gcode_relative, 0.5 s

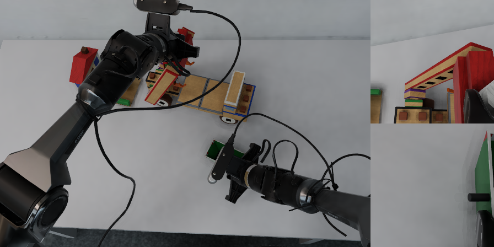R 247 -69 35, 41 35 -85, 87 -44 24, 2. L 463 56 262, 65 -25 -72, -29 -96 7, 21. Camera 1 -6 849, 41 6 -91, 1 -100 -6

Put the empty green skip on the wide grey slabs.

T1 G91 G1 X0.0 Y0.0 Z0.0 A0.0 B0.0 C0.0 S0.0
T2 G91 G1 X1.4 Y5.3 Z0.9 A-0.3 B0.1 C0.0 S0.0
